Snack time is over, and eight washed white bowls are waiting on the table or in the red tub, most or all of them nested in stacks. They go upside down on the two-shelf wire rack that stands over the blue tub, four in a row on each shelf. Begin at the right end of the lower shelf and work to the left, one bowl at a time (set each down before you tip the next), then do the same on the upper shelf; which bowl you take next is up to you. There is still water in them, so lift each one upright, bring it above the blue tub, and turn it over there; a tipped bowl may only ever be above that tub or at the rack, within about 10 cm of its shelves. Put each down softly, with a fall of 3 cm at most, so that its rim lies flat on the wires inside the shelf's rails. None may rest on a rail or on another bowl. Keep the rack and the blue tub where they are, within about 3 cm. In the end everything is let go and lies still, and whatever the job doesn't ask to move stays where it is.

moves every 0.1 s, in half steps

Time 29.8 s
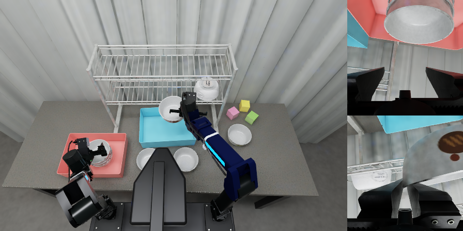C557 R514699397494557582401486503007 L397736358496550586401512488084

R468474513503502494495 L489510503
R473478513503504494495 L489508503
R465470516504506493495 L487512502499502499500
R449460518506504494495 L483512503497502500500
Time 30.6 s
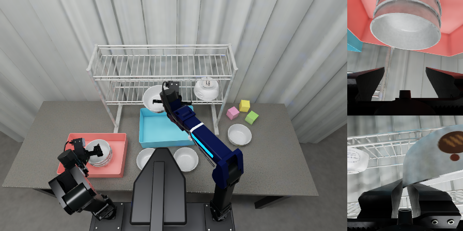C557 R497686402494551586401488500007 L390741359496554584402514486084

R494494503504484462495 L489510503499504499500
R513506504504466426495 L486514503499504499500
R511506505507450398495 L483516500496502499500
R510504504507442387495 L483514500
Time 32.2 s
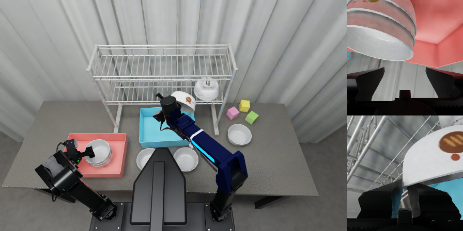C557 R495688400490538592566572477007 L377750360498560580402516485084

R501490487545488494495 L490516499
R500488486547488495495 L490516499
R501486484547488495495 L497512497
R503484483545488494495 L501504499
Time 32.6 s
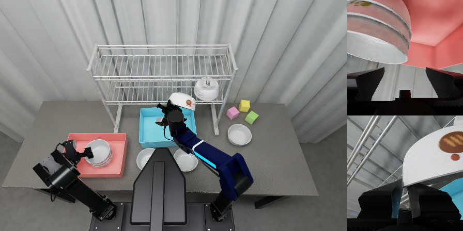C557 R495688396482513597569573504007 L375752359498561579403516485084

R505484483545488494495 L504502501
R507486481545488494495 L503502500
R503490486545488494495 L503502500
R501494490544486492495 L504502501
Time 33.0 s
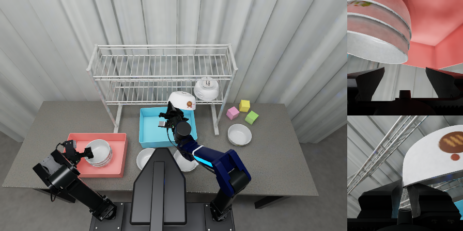C557 R495687393472487595569566529007 L376752359498561580402516485084

R500504503542484488495
R496512513542484488495
R492528531535482487495
R491534544529482484495
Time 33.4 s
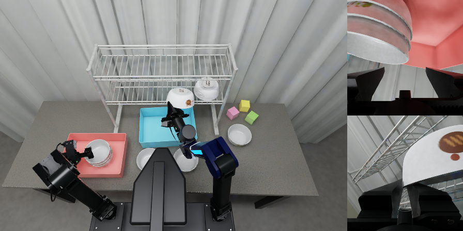C557 R493691398459469586568553551007 L376753359499560580402517486084

R494528544524486487495
R496526535515492493495
R496526530508496494495
R499524527504500496495
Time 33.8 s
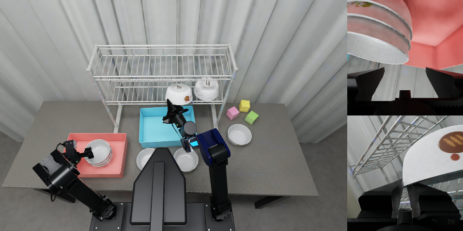C557 R492696404452463580566545560007 L376753359499560580402517486084

R502524524
R503522520503502497495
R506520517
R505518515
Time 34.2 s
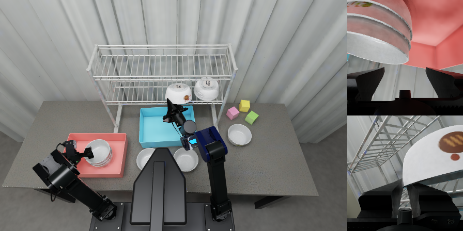C557 R492699408452463579566544561007 L376753359499560580402517486084

R505516515
R503516514500502497495
R506518514
R506516511
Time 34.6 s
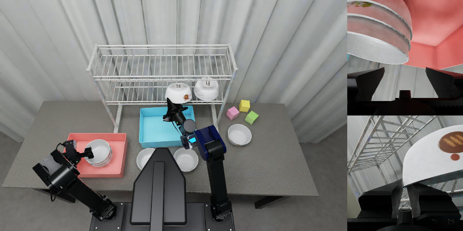C557 R492701410451462579566543561007 L376753359499560580402517486084

R504512507
R504508504
R504508504
R504508504
R504508504
R504508504
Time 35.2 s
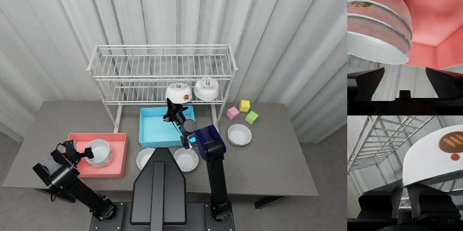C557 R492701410451463579566543561007 L376753359499560580402517486084

R503506503
hold
hold
hold
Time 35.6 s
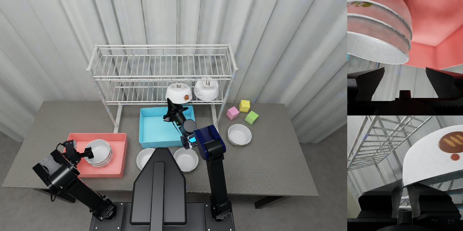C557 R492702410452463579567543561007 L376753359499560580402517486084

hold
hold
R500500500499498499514 L503530503499500499460
R500502500497498500514 L507560507499500499460
R500504500496498499510 L506554506499500499460
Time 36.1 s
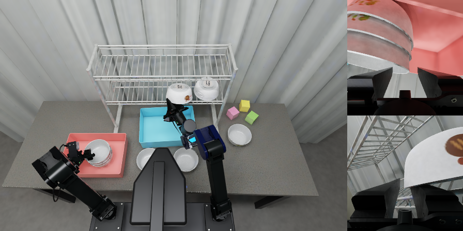C557 R492702410452463579567542561019 L377760360501561579403518487044

R501512496494500500500 L499522504501498501460
R500520492492500500500 L494502503503498503462
R498522484492498500500 L497500500500498500479
R498520479492498500500 L501502496499498499493
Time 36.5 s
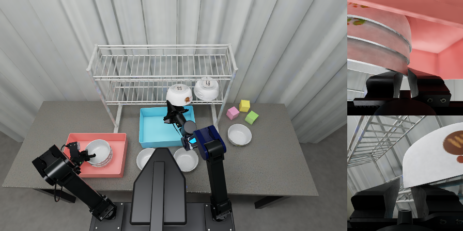C557 R492705409451467581568544559019 L377761361500560580402517487007

R498528470492498500500 L501504496499498499493
R498540465490500499500 L501504496499498499493
R515532453480500506500 L500502497
R534520444471502516500 L500502497
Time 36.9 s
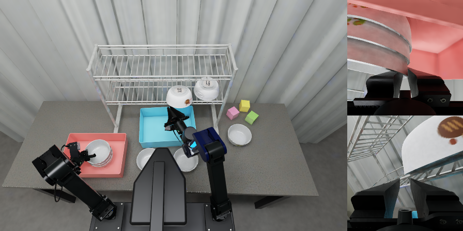C557 R494710401452473583567550555019 L377761361500560580402517487007

R533506460478502517500 L500502497
R536502463473500519500 L500492497
R546498455468500522500 L500482497
R536494468475502517500 L500482500
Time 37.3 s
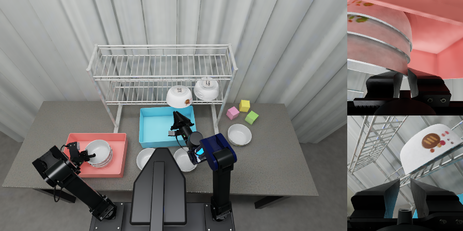C557 R502707393456479587561565546019 L377760360499561579403517486007

R524484490472502517500 L501468504
R518470501464500520500 L502454507
R515472528459502525500 L509444514
R505496558457502525500 L519448518
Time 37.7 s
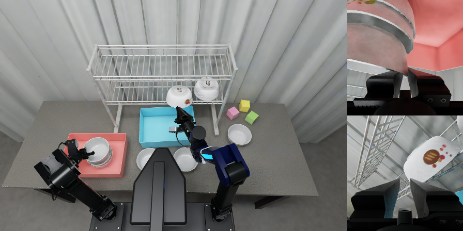C557 R505699395459488590551579534019 L378752361499561579402517486007

R503518572454502525500 L526452519500502500493
R503520575457502525500 L526456522
R501522548469500517500 L517468517
R499524547482498507500 L519468518501502499493
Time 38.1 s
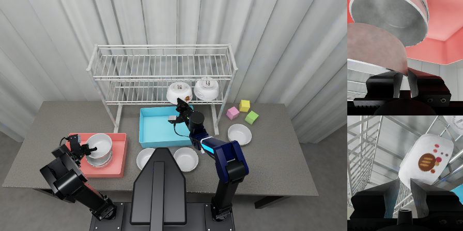C557 R506699408461501592541590517019 L383746363500562578402517487007

R497518561492498503500 L523462522
R500514558493500502500 L532454528
R498512542493498502500 L532456528
R496510521496496501500 L533458526503502500493
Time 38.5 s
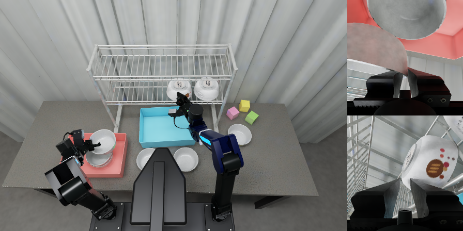C557 R506700418461502592541590515019 L390740367501563578402517488007

R496510507 L533456529
R498496482485500513500 L532458528
R499482466476502522500 L529462525
R499480466478502520500 L520470519
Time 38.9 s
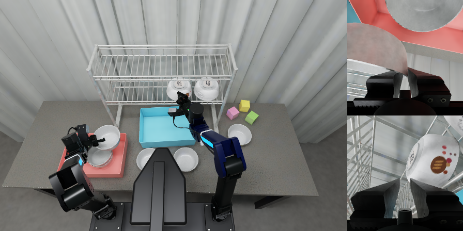C557 R506696415461505592534594510019 L396734370502563577402517489007

R498492470479502516500 L513474515
R500506475480502512500 L507476515
R498502476483500512500 L506478514
R498500479487500510500 L506478514
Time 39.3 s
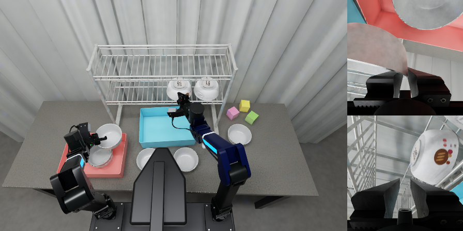C557 R506693410462509592527596502019 L398733371502564577402517488007

R498502482489500509500 L503480514
R498502484489500509500 L503480514506502503493
R498502484487500507500 L502480513506502503493
R498502484489500506500 L502480513506502503493
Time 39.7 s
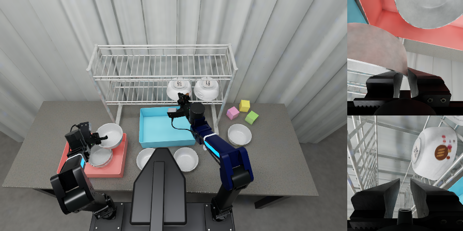C557 R506691408462511592523597498019 L399732372502564577402517488007

R498502484492500506500 L502480513506502503493
R498506490493500504500 L502480513506502503493
R497510494494500503500 L500482511507500501493
R499512496494500503500 L497482511506500500493
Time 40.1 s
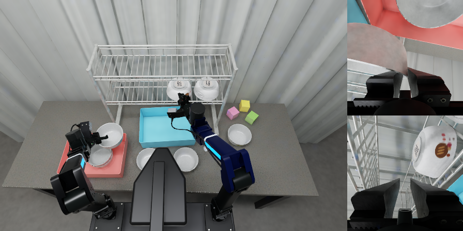C557 R506690407462512592521598496019 L400732372502564577402517489007

R499510496 L497482511507500501493
R497508497 L497484511506502503493
R497508497 L497484511506502503493
R497506497 L497486509
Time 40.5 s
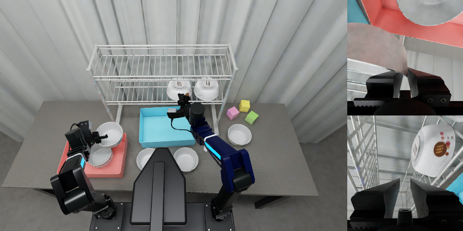C557 R506691407462513591520598495019 L399731373502563578402517489007

R499506499 L500492506
L501494504
L501496501
hold
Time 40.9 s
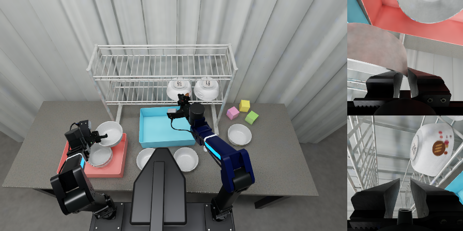C557 R506691407462513591520598494020 L399730373502562578402517489007

hold
hold
hold
R517506494497504506540 L523482511
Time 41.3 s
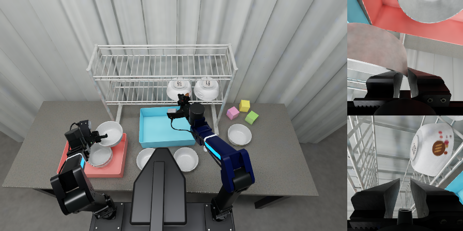C557 R506692406462514591520598494027 L400729374502562578402516490007

R532512487496508513540 L544466523
R530506492499508513540 L536472518
R535502492499508516531 L534478514499498499493
R544508487498510520519 L541476515
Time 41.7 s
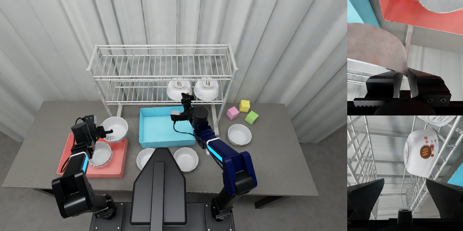C557 R513695404466514593511599489081 L409723378504561579402516492007

R552512484496512524507 L553464523
R534504488499508518500 L534474516
R534504488499508518500 L531478514497496500493
R542508485499510521500 L543474516
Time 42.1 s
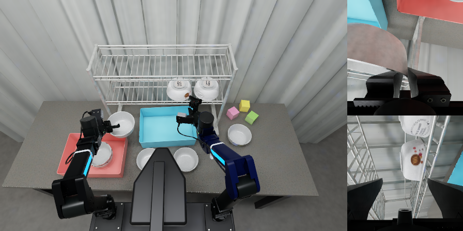C557 R521698401471513595498599486084 L418717382505561579402516493007

R549514484496512524500 L554466522500498500493
R534504488499508518500 L536478515
R534504488499508518500 L533480512
R542510485499510521500 L544474518499496499493
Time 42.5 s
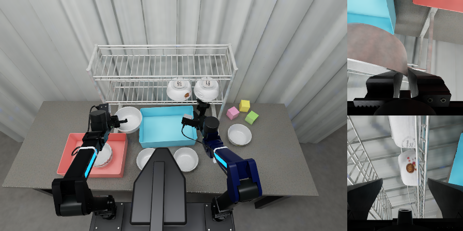C557 R529702398477513596485597483084 L428711386506560580402517495007

R549516484496512524500 L556466523
R531506488499508518500 L536478515
R531504488499508518500 L533482512500494503493
R541510487498510520500 L543476516500494503493
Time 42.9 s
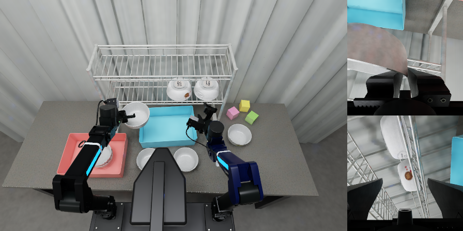C557 R536705395482513597472594482084 L438706389507560580402518496007

R549516484498512523500 L557466522503496500493
R532508490500508517500 L536476515
R532508490499508518500 L531480514501494501493
R538512487498510520500 L541478518501494501493
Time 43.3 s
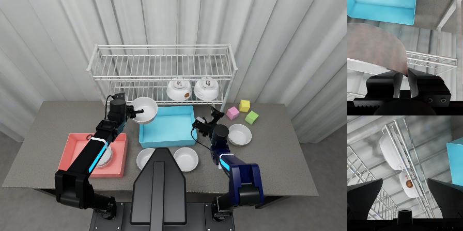C557 R544709392488515598460590482084 L448700393508558581402518497007

R545518485498512523500 L557468522
R531508491500508517500 L537476514
R531508494499508518500 L531480514501494501493
R537514491498510520500 L540478516504494501493
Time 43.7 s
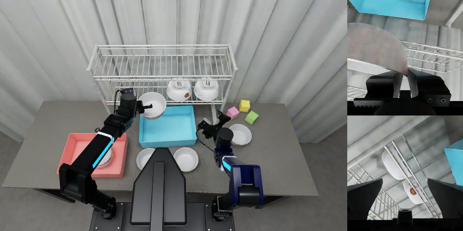C557 R552712390494516599448584483084 L458695396509556582402519498007

R545522488495512523500 L557470519506496500493
R530514492497508517500 L538478512
R530514495497508517500 L534478514504494501493
R537520497498510520500 L538476518504492501493
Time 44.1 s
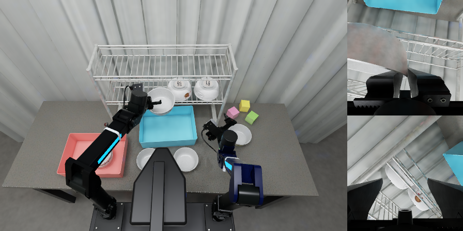C557 R559716389499519598437576485084 L469690399511554584402520500007

R544526495496512521500 L554470519506494500493
R528516497497506514500 L537480514504496501493
R535520498498510520500 L533482512504494501493
R551530499493514527500 L537478514506492503493
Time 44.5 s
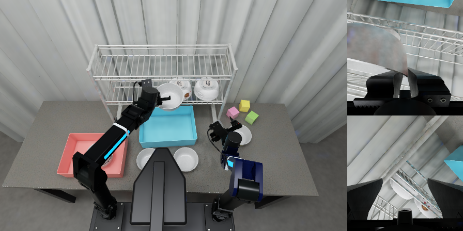C557 R567722388505523597426567488084 L479685402512551585402521501007

R544526501495512523500 L531482511504494501493
R541526504495512523500 L511494505505512532493
R550530506493514527500 L490502504508528564493
R544524504496512521500 L489504503508526561493
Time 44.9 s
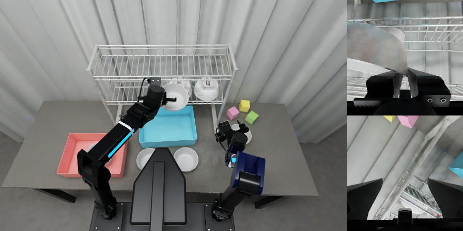C557 R577729388511530595416554493084 L484683402513550586401502514007

R543528505496512524500 L489502503508536575493
R548534508495514528500 L489502503511546595493
R538522506498510520500 L492502503510534573493
R534522505496510518500 L492502503511538578493
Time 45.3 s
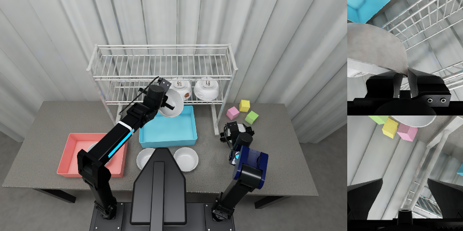C557 R585735388514535592408540499084 L483683402512550586418457537007

R541528506495510523500 L493502504511548595493
R550536506493514524500 L493504504515558611493
R545538505493514524500 L493504502516560616493
R540534508495512523500 L493502502515562617493
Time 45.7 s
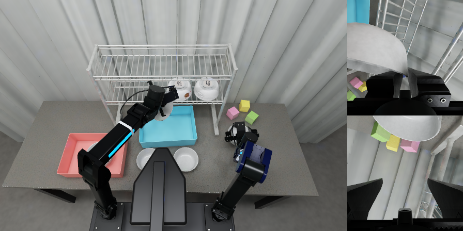C557 R594742389518542589404526507084 L482683403512551585479417552007

R538530506496510521500 L493498502515562617493
R534528505498510520500 L493498502515558611493
R531526505496510518500 L493500502515554606493
R530524507496508516500 L494500497521536568493
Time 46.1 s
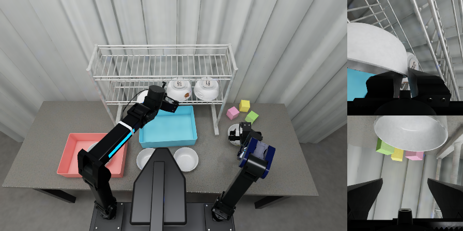C557 R601748389519547586402514514084 L482682403512550586549422539007

R528522505496508516500 L494502492527520535493
R524522504497506514500 L498496487536512515494
R524520504497506514500 L501490487541512509494
R521518504497506511500 L498486487543512508493
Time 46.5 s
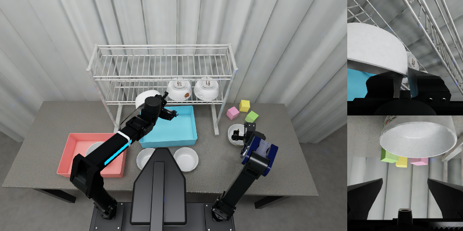C557 R606753390519551584402505520084 L482684399518534592561422517007

R521516504497506511500 L497484486545512508493
R518516504499504510500 L498484484545512508494
R520516502499504510500 L498484484545512508493
R518516504499504510500 L497482486545510508494
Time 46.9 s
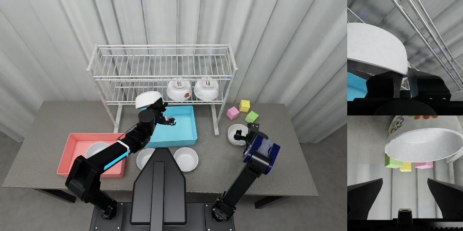C557 R610756390519554582403499524084 L483684396527510596564424490007

R518516504499504510500 L496484487545510508493
R518516504499504510500 L493490493544510509494
R520516502497504511500 L493498499543510511494
R520516502497506511500 L493508510543510513494
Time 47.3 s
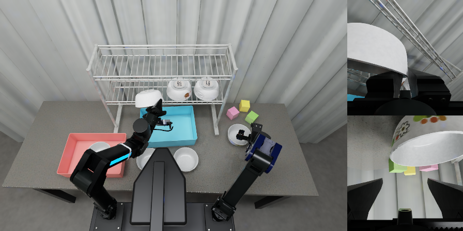C557 R613759390519557580404492528084 L483684395536487593566433465007

R518518504499506510500 L493518519543510513494
R517518503497504509500 L493532533538510515494
R516516501499504507500 L495536540536508515494
R513510501500502506500 L496528535528506511494
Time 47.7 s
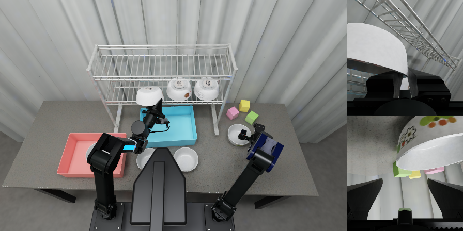C557 R616763390519559578406487532084 L483692402545472585568449447007

R509508503500500506500 L495520528519502507494
R509504503500500503500 L495518526511500503494
R509506503500500503500 L495522526506498503494
R506506503 L495522523503496503494
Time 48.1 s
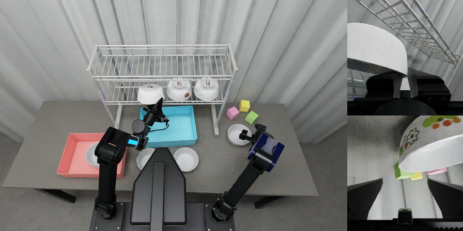C557 R618764390518560578407485534084 L483696407548467582567454442007

R504504501499500501500 L493518519
R503502503 L493516516503496503494
R506502503 L492516514
R506502503500500500500 L492514514
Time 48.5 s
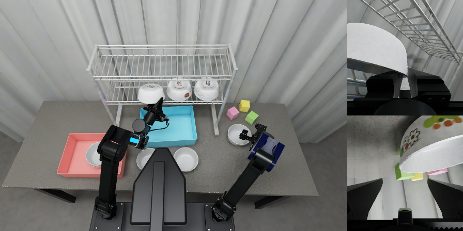C557 R618764391518561577407484534084 L483698409548466581568455441007

R506502503 L492514514501496501494
R506502500 L492516514
R506502500 L493512510
R504502501 L494508506
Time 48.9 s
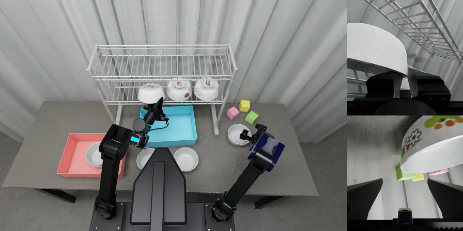C557 R618765390518561577408484535084 L483700411548466581567456441007

L493504504
L493506504
L493506504
L493506504
L494506503
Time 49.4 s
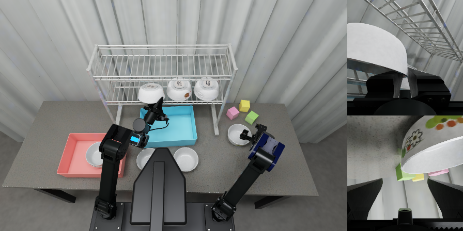C557 R619765391518561577408484535084 L483700411548466581568456441007

L494504503
L496502501
hold
hold
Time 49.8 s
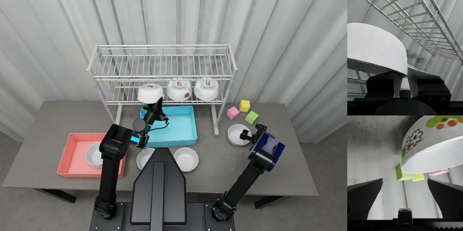C557 R619765391518561577408484534084 L482700411547466581569456442007

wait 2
L500502500500500500514
L500504500500500500513
L500516494497500500509
L501528487
